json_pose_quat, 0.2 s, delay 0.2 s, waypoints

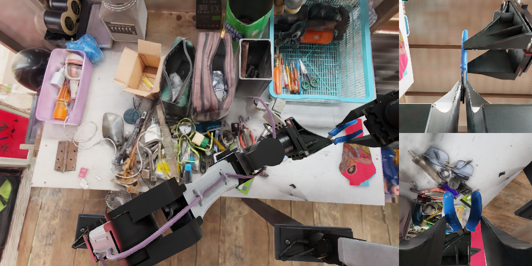R 303 -311 225, -2 1 -100, -89 -45 1, 43. L 279 -257 213, 45 -89 -2, 1 -1 100, 6. Camera 197 41 706, 18 2 -98, 5 -100 -2
{"right": {"position": [0.303, -0.311, 0.225], "rotation": [0.001, 0.851, -0.525, -0.009], "gripper": 0.043}, "left": {"position": [0.279, -0.257, 0.213], "rotation": [0.682, 0.694, 0.166, 0.159], "gripper": 0.006}}

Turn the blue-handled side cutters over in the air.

{"right": {"rotation": [0.001, 0.853, -0.522, -0.010], "gripper": 0.074}, "left": {"position": [0.279, -0.256, 0.213], "rotation": [0.681, 0.696, 0.152, 0.169], "gripper": 0.000}}
